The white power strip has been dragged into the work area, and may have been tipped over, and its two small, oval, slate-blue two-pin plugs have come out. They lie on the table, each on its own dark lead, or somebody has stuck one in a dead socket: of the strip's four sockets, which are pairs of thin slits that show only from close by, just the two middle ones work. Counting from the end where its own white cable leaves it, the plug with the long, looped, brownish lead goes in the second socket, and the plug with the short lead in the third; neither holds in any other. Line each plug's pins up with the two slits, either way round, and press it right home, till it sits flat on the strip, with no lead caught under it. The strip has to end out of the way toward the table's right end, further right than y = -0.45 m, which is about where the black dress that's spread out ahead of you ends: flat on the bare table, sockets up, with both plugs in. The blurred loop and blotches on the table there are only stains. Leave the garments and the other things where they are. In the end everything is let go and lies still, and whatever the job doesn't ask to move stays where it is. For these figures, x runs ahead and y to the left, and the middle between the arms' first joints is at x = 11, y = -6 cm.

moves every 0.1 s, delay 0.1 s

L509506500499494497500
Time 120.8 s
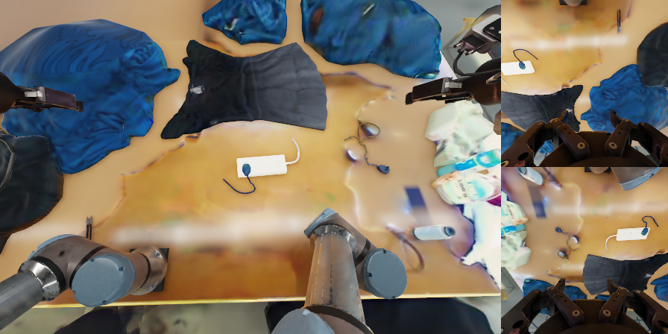C567 R598582327500586550400501499088 L388586322498588548400499499087

L517512499498488494500
L536526499496475487500
L552537498494464482500
L567548497492454477495
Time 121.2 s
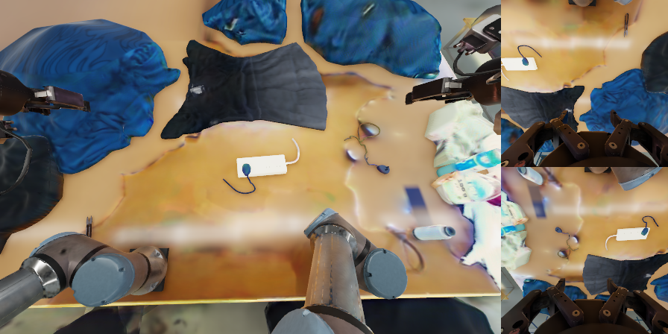C567 R598582327500586550400501499088 L394590322499589546401506486087

L578555497491446475495
L584559496490441474493
L589563496489438474490
L592565496489434475493
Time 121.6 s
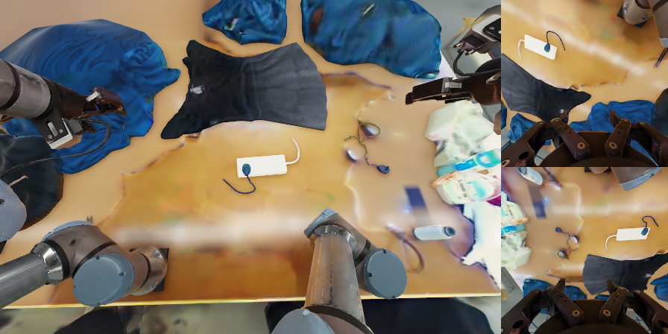C567 R598582327500586550400501499088 L411602322499592539419522446082

L596568496488431475495
L598570496488429477494
L601572495488426477500
L603573494488424479500
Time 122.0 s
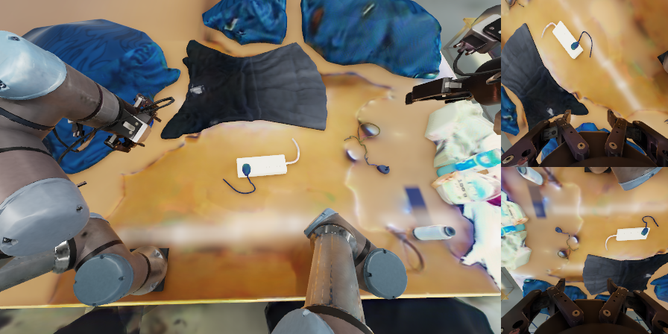C567 R598582327500586550400501499088 L431615322499595531459528413078

L605574494487423480500
L605575494487422482494
L606575494487421483495
L606575494487420485493
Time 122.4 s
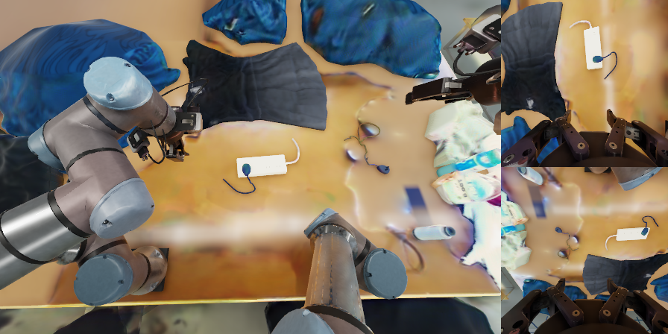C567 R598582327500586550400501499088 L450628321499597523508523403076

L606574494488420487490
L604573495488421489493
L602573495488422491500
L588571495488427493500
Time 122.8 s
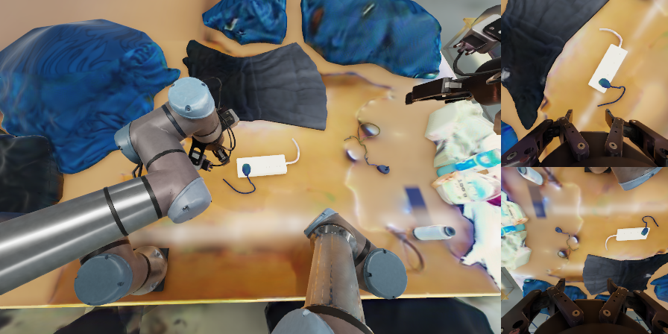C567 R598582327500586550400501499088 L473644321499599513564510424069

L573568496489432495500
L550558497491444497500
L531547498493456499500
L517532499495471500500
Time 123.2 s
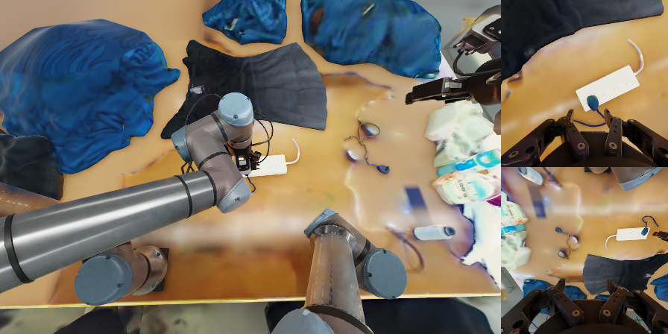C567 R598582327500586550400501499088 L492662320500600502597501475066

L509520499497483500500
L504511499499491500500
L502505500499496500500
L501502500
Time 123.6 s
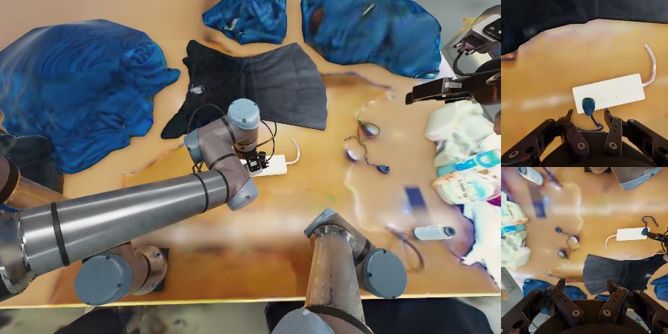C567 R598582327500586550400501499088 L494666320500600500599500488066

hold
hold
hold
hold
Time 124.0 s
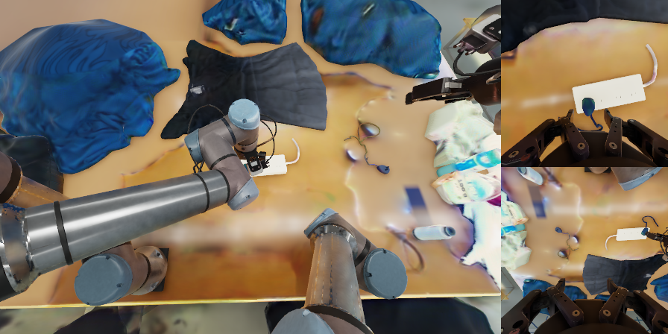C567 R598582327500586550400501499088 L494667320499600499599500489066

hold
L501508502
L501516503
L502523504501501500495
L501528503
L500528502
L500525502
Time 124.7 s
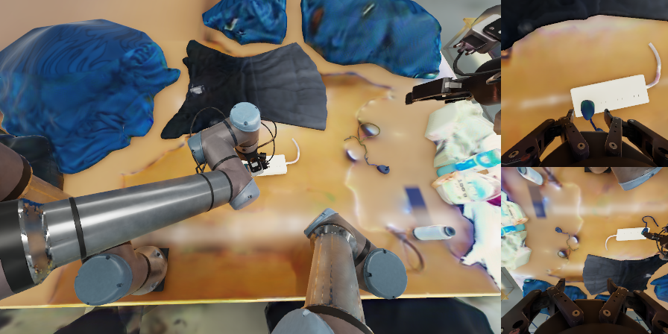C567 R598582327500586550400501499088 L494672321500600500599500489064

L499522501
L499520500
L499515500500501500460
L499510500500500500460
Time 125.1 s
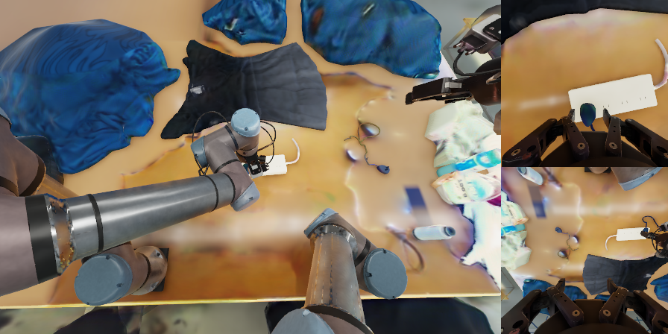C567 R598582327500586550400501499088 L495677321500600500599500489062

L499506500500500500460
L499504500
L499502499500500500460
L499502499500500500463
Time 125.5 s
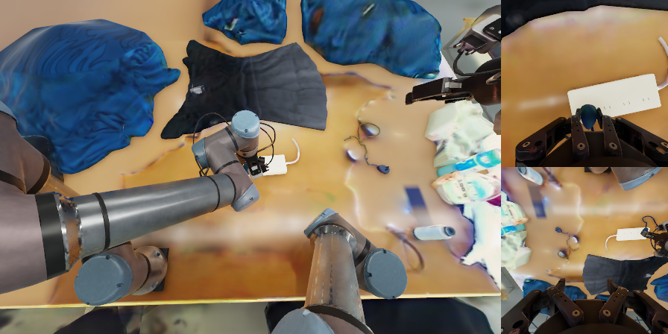C567 R598582327500586550400501499088 L495678321500600500599500488035

L498502499500500500465
L498502499500500500465
L498501499500500500465
L498501499
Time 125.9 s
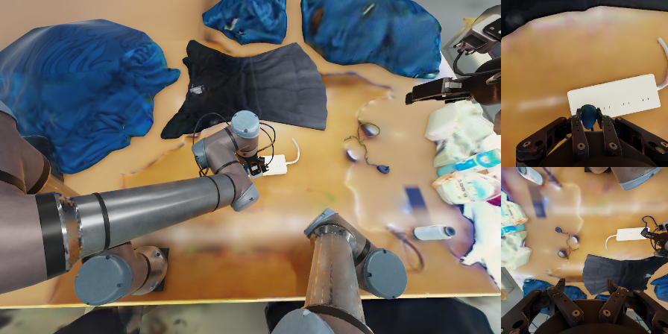C567 R598582327500586550400501499088 L495678321500600500599500488035

L498501499
L498501499
L498501499
L498501499
L498501499
L498500499
L498499499
L498498499
L498496499
L498496499
L499497499
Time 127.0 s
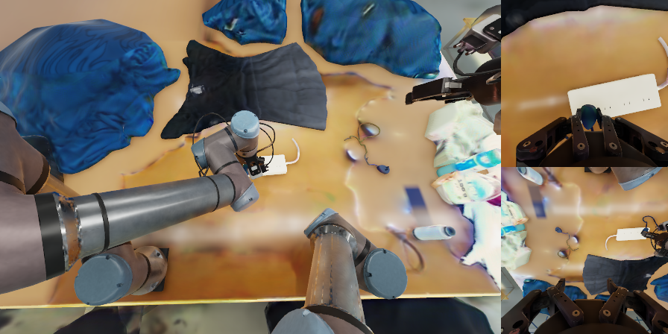C567 R598582327500586550400501499088 L494678321500600500599500488035

L500497500
L500497500
L500498500
hold
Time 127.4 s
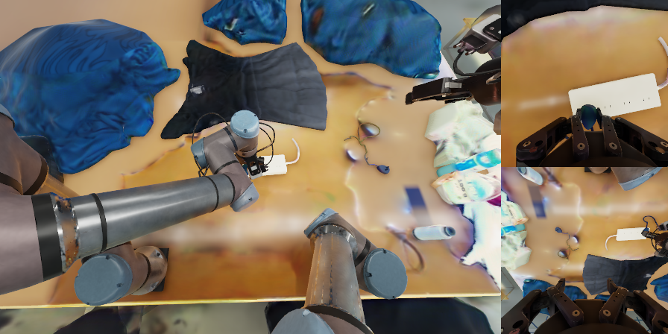C567 R598582327500586550400501499088 L494678321500600500599500488035

hold
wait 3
L500493500
L500485500
L508480501
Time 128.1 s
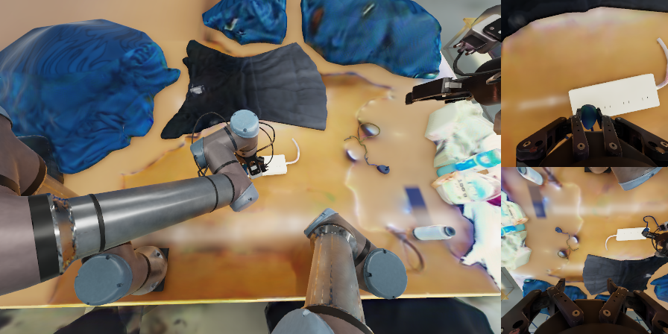C567 R598582327500586550400501499088 L494677321500600500599500488035

L516477502
L528482503500498500490
L538487504
L535496503
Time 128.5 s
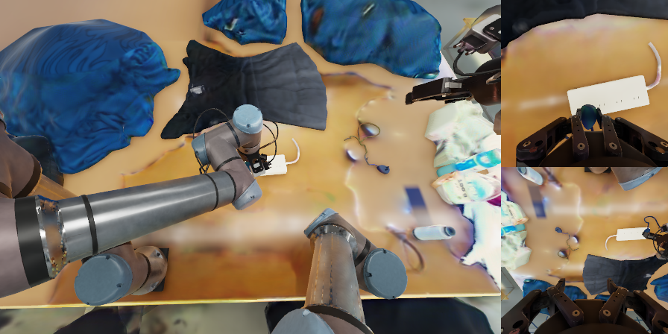C567 R598582327500586550400501499088 L498671322500600500599500489035

L530505503500498500490
L520506502
L512506501
L507504501
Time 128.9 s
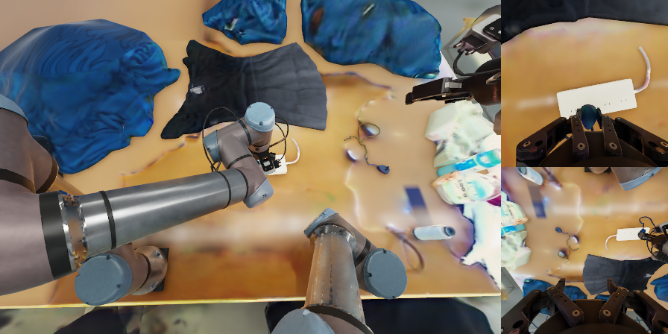C567 R598582327500586550400501499088 L505672322500600500600500491035

L504503500
L502502500
L502501500
hold
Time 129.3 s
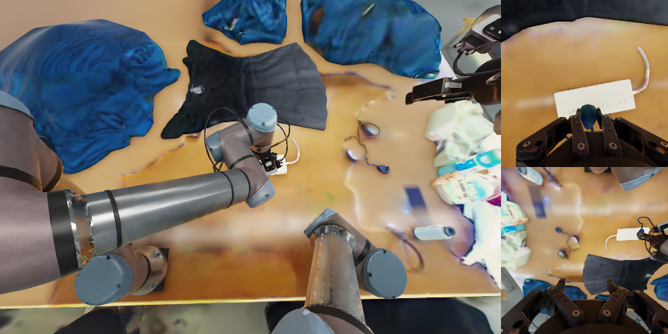C567 R598582327500586550400501499088 L506672322500600500600500491035

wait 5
L499503500
L499506499
L499507499
L499508499
L499509499
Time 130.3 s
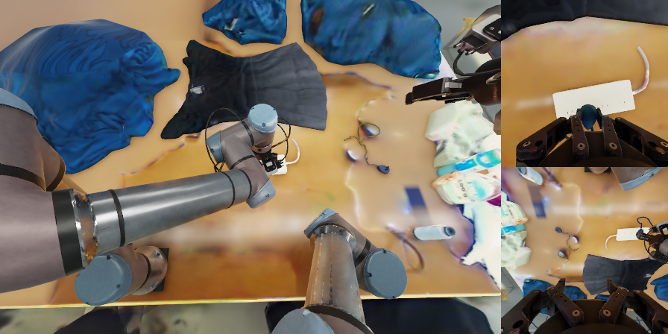C567 R598582327500586550400501499088 L506674323500600501600500491035

L499508499
L499508499
L499508499
L499507499
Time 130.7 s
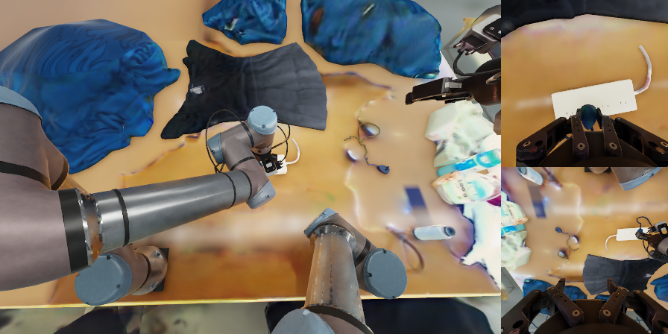C567 R598582327500586550400501499088 L506675322500600501600500491035

L499506499
L498505499
L498505499
L498505499
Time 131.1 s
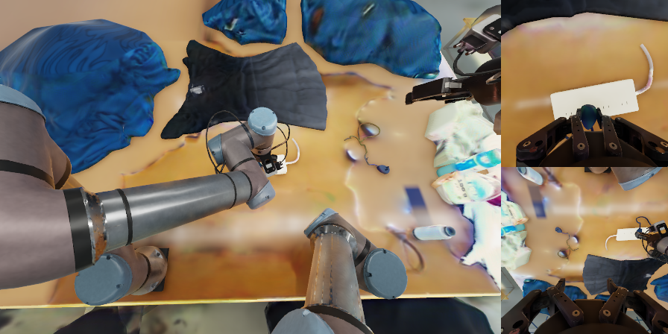C567 R598582327500586550400501499088 L506676322500600501600500491035

L499505500
L499505500
L499504500
L499504499
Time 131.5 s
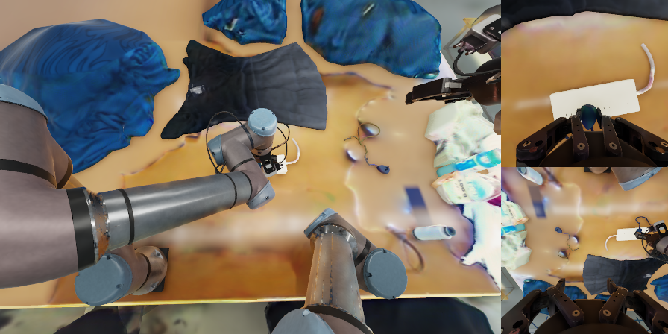C567 R598582327500586550400501499088 L506677322500600501600500491035

L498505499
L498505499
L498505499
L498506499
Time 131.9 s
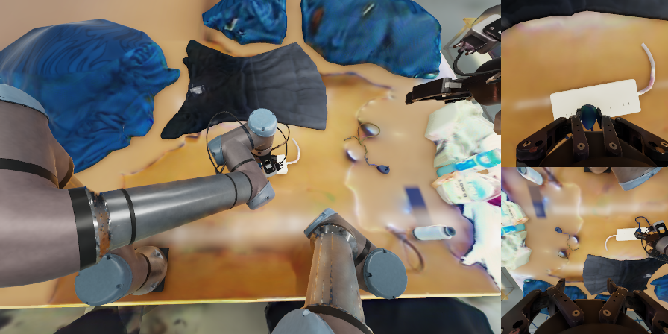C567 R598582327500586550400501499088 L506678322501600501600500491035

L498505499
L499504500
L499505499
L498505499
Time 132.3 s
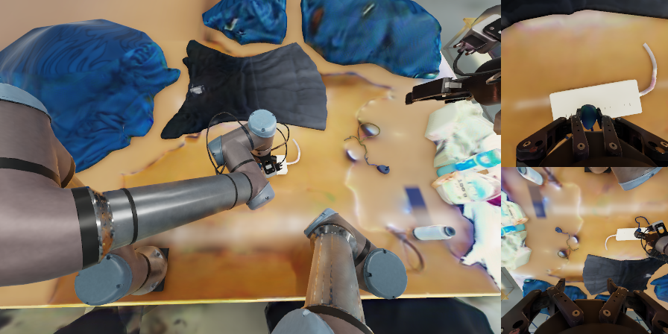C567 R598582327500586550400501499088 L506678323501600501600499491035

L498506499
L500500500
L500500500500500500490
L500499500
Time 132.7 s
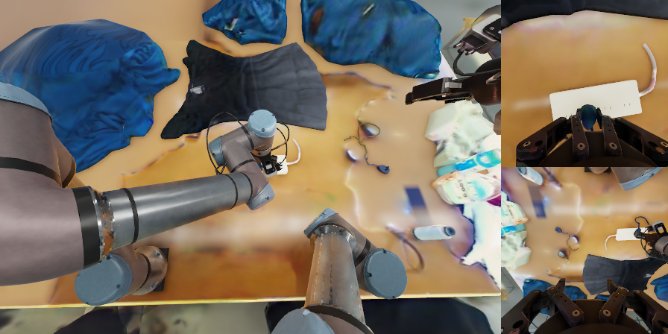C567 R598582327500586550400501499088 L506678323501600501600499491035

hold
hold
L499498500
L499497500
L499497500
L499497500
L500497500
L500498500
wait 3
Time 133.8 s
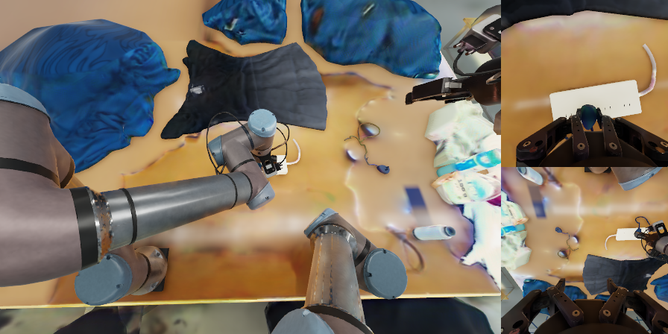C567 R598582327500586550400501499088 L506678323501600501600499491035

hold
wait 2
R506511500498497498500 L500501500499500501514
R512521500496494497500 L500501500499500501506
R525544499493487493500 L500501500499500501506
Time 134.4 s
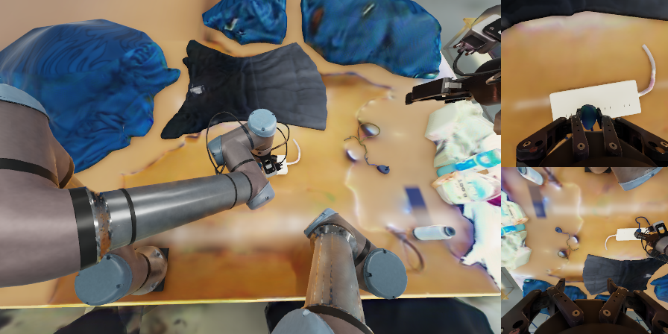C567 R598583327500587550400502497088 L506678323501600501600499491035

R536564499489482491500 L500502500500500501506
R545581498487476489493 L500492500500500500506
R551593498485473488493 L500482500500500500495
R555599497484470488490 L501458499501501498500
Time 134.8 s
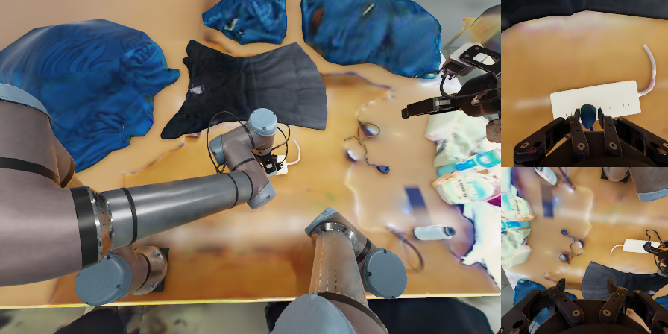C567 R606596327500590543402508484088 L507677323500600500600500491041

R556603497483469489490 L504436499502503496500
R557604497483468490493 L513431493510513486500
R557605496483468491494 L522431488517523477500
R557605496483467492493 L530440482526532470506
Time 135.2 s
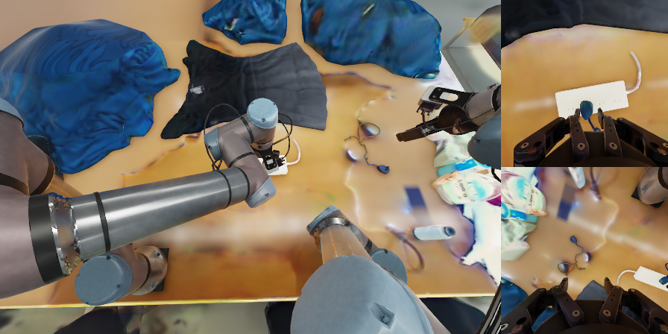C567 R621623327500596529412513455077 L509663322507600504599494485040

R557605496483467493494 L534448479532537466506
R557605496483466494494 L537453477538538466508
R556605496483466495494 L537455476542538466508
R549599496484469497495 L537456476547536468508
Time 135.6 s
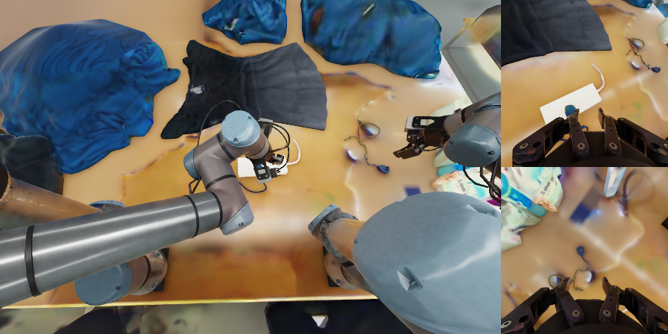C567 R635648327500599515429510431071 L518651318538589524585477452046

R541592496485471498495 L537455475550534469500
R528575497488477499500 L536455475553530471506
R517561498491482499500 L535456474555527473505
R509541498494488500500 L533457474557522474506
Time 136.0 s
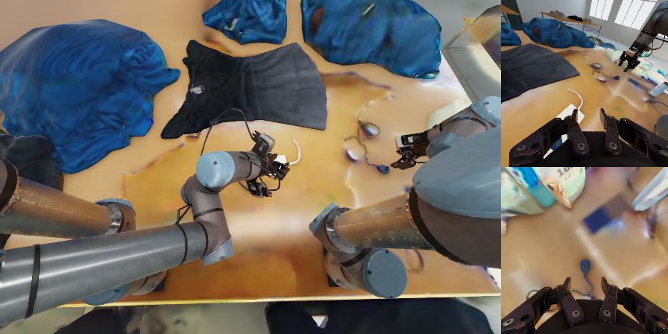C567 R645669326500600503446503416066 L528641312567562542561486422051

R504525499496493500500 L532457474558518475505
R501514499498496500500 L528461476555513478506
R500507500 L525464478552509480500
R500504500 L519471482543506484500
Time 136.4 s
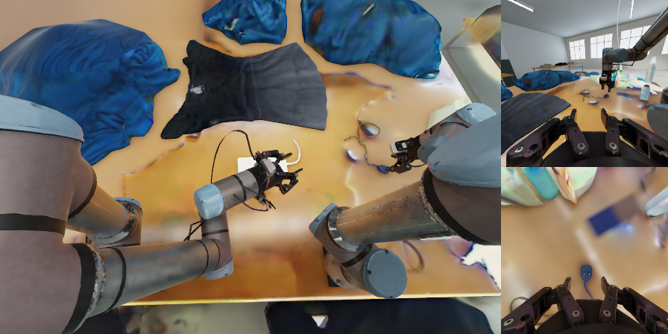C567 R646674326500600500451500413066 L537631307582525551548515414055

L515477485533503487500
L509486490522501491500
L505492494513500495500
L502496496507500497500
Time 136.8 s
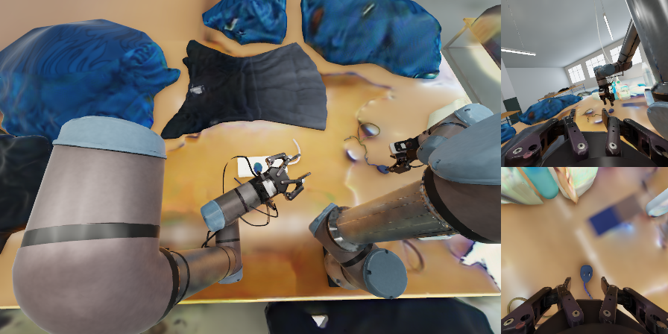C567 R646675326500600500452500412066 L540626304585503552549532419057

L500498498503500499500
L500498499
hold
hold
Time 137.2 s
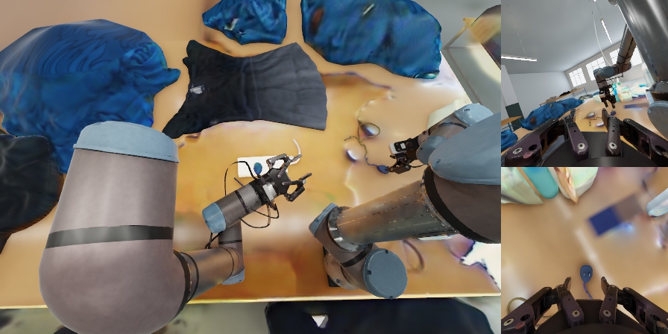C567 R646675326500600500452500412066 L540626304585501552549534420057

R502506498500502500500
R504514495500503500500
R505520495500504500500
R505523494500504500500
R504523496500503500500
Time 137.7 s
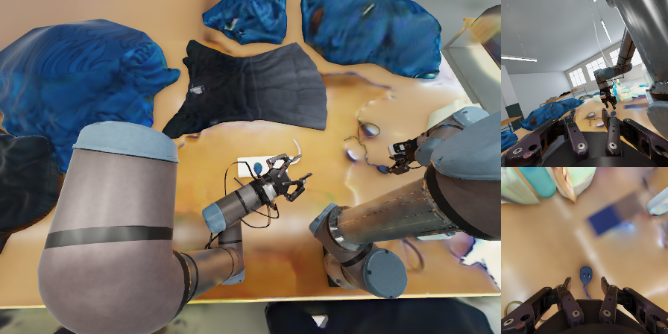C567 R646678325500600500450500414066 L540625303585501552549534420057

R503521497
R502520498
R501518499
R501514499500501500460
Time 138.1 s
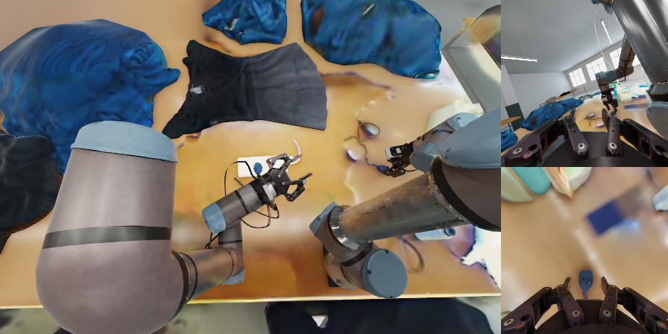C567 R647683324500600500449500414066 L540625303585501552549534420057

R501509499500500500460
R501505499500500500460
R501503499
R501502500500500500460
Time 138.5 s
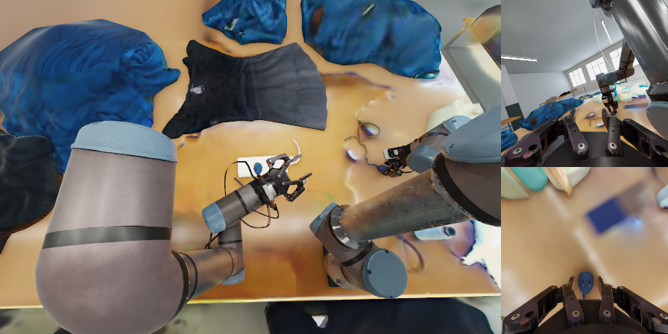C567 R647685324500600500448500414036 L540625303585501552549534420057

R500501500500500500464
R500501500500500500468
R500501499500500500468
R500501499500500500468
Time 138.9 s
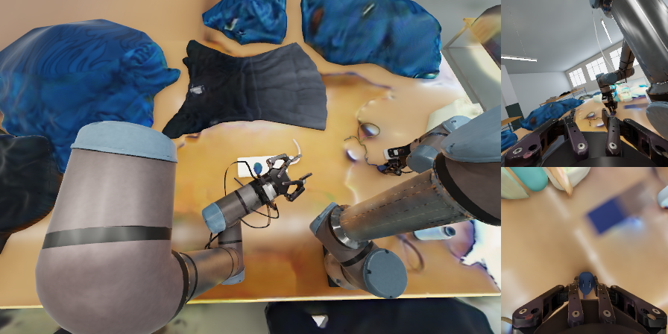C567 R647685324500600500449500414033 L540625303585501552549534420057

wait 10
R499490499
R500479499
R498454499499501501490
R499431501
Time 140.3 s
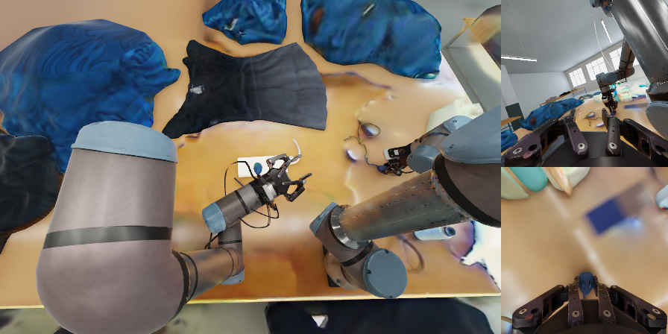C567 R647683324500600500449500414033 L540626303585501552549534420057

R483418499495509507490
R466411497491517513490
R441418494483528520490
R422427492477537526490
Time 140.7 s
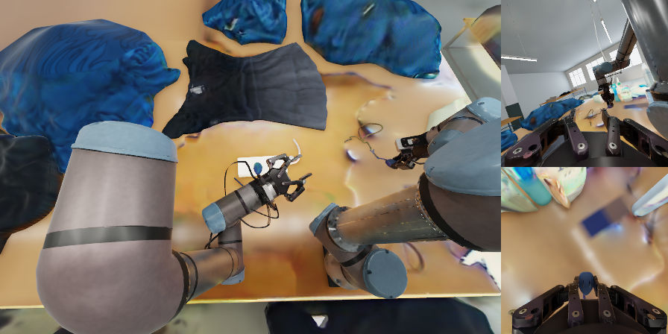C567 R642664324493600495441492419033 L540626303585501552549534420057

R407439489469543529490
R398447488463547530490
R393452487457547528490
R391455487452546527490
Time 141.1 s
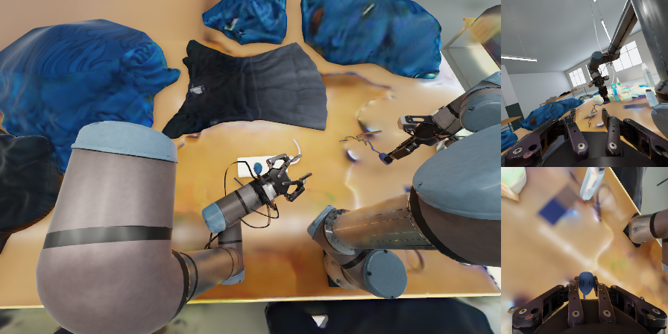C567 R620650321464591478423458451033 L540626303585501552549534420057

R390456488447543525490
R390456488443540523490
R391456489439536521490
R392456489436532520490
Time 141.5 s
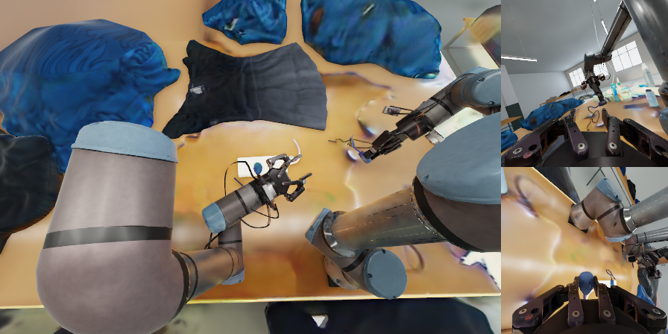C567 R593641317436566461427432505033 L540626303585501552549534420057

R393457489434526518490
R394458489433522517490
R404463487437515514490
R413469486441511512490
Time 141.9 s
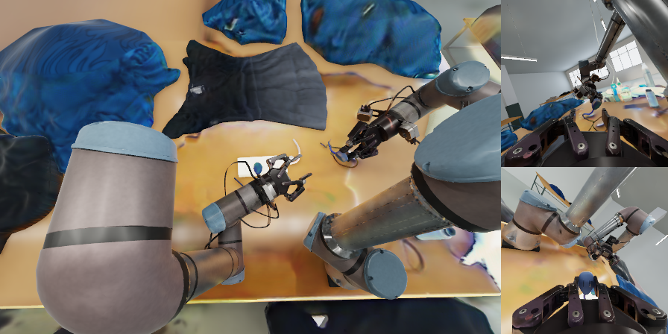C567 R570632315420535451442436551033 L540626303585501552549534420057

R431478485452506510490
R447485484463503508490
R465491488476502505490
R479495492485501503490
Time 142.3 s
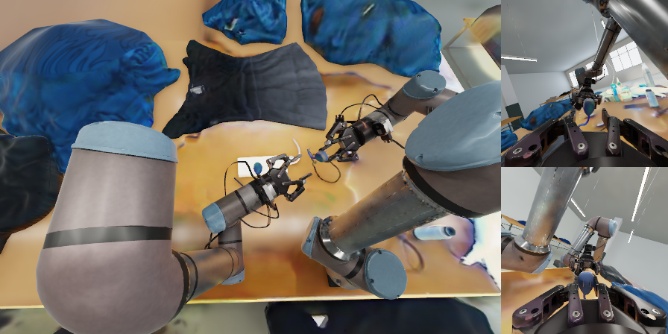C567 R552626310414504448451461578033 L540626303585501552549534420057

R489497495492500501490
R494498498496500501490
R497499499
R498499499
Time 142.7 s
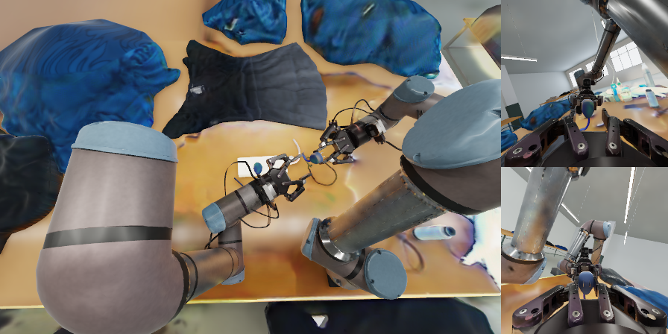C567 R549625309414500449452466581033 L540626303585501552549534420057

hold
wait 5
L505499503
L510498506500501499500
L514497509
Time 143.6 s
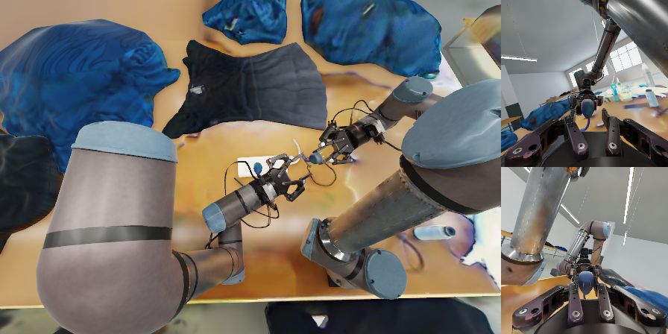C567 R549625309414499448452466581033 L541625304585501552549534420057

L517498510
L516499510
L515500509
L514501508
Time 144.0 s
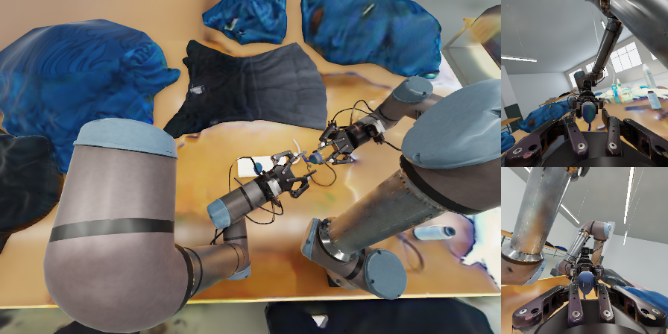C567 R549625309414499448452466581033 L545624306586500552549534419057

L513501508
L510501506500500500460
L507501504500500500460
L504501502500500500460
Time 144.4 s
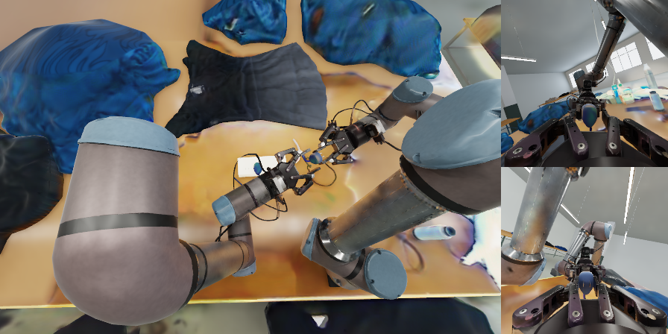C567 R549625309414499448452466581033 L547624308586500552549534419057

L502501501
L501502500500500500460
L500501501500500500467
L500501501500500500467
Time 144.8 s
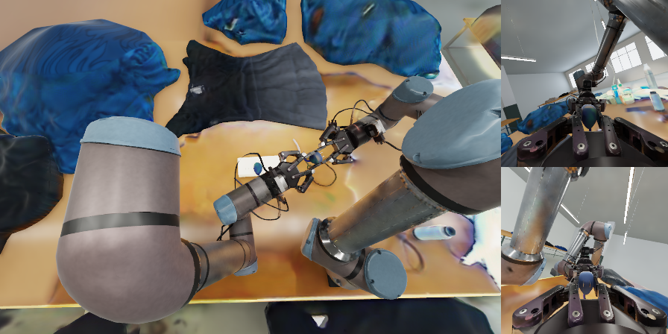C567 R549625309414499449452466581033 L548624308586500551548534419033

L500501501500500500467
hold
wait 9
R499499499499500500525
R499499499499500500525
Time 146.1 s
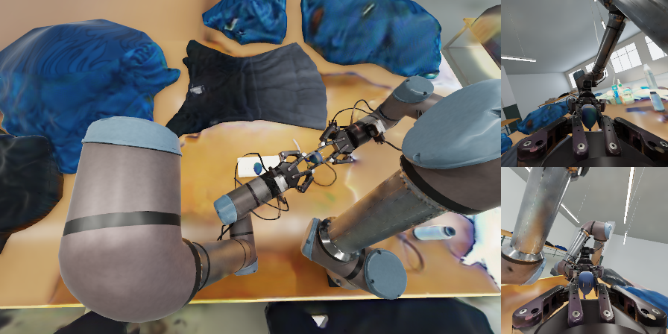C567 R549625309414499449452466581033 L548624308586500551548534419033

R499499499500500500525
R499499499500500500525
R499500500500500500518
hold
